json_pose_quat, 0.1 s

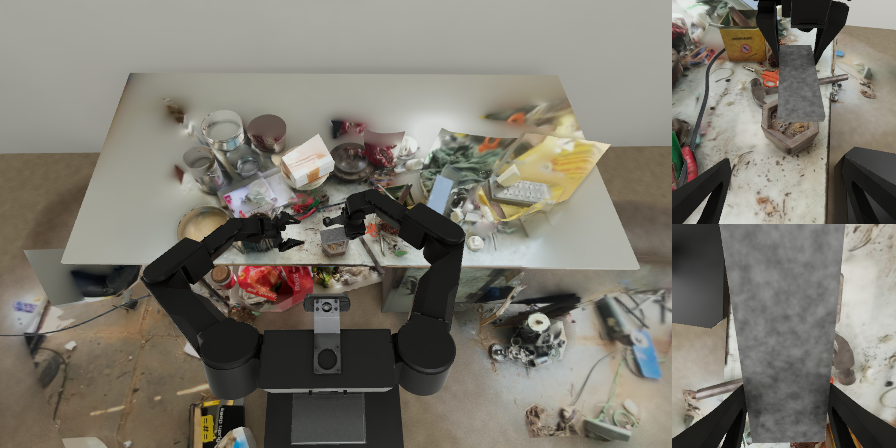R 479 -77 124, -3 7 -100, 99 16 -2, 54. L 463 106 153, 16 -87 -47, -98 -19 2, 80. Camera -106 -18 1293, 47 0 -88, -2 -100 0
{"right": {"position": [0.479, -0.077, 0.124], "rotation": [0.036, -0.646, -0.762, -0.018], "gripper": 0.054}, "left": {"position": [0.463, 0.106, 0.153], "rotation": [0.334, 0.663, -0.542, 0.395], "gripper": 0.080}}

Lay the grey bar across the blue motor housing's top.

{"right": {"position": [0.486, -0.059, 0.134], "rotation": [0.036, -0.643, -0.764, -0.026], "gripper": 0.013}, "left": {"position": [0.462, 0.089, 0.151], "rotation": [0.341, 0.654, -0.542, 0.404]}}
